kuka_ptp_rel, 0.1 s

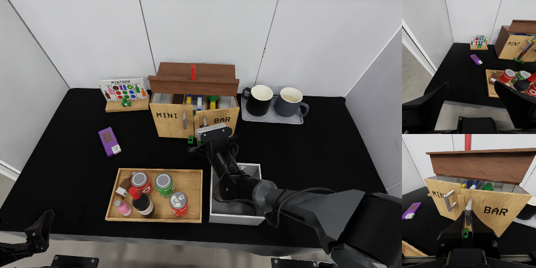R joints 45 100 -43 39 -41 -25, 382 -54 144, 91 33 -25, 34 -94 0, 10. L joints 1 0 -29 2 64 -5, 109 319 198, 84 7 -53, 10 -99 2, 99. Camera 21 -49 638, 57 1 -82, 2 -100 0

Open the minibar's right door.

R: PTP_REL {A1 -1.62, A2 -1.87, A3 2.42, A4 -3.72, A5 0.21, A6 2.57}
R: GRIP(5.1)
